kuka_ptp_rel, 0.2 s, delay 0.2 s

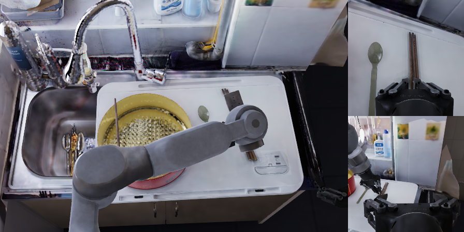R joints -105 58 71 134 41 -33 -22, 421 -348 160, 93 24 -27, 25 -97 2, 102. L joints 163 88 -113 -67 -154 1 -67, 614 -151 12, 45 -10 -88, 20 -96 21, 13. Camera 95 64 1095, 46 -2 -89, -5 -100 0

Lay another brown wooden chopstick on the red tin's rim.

L: GRIP(0.0)
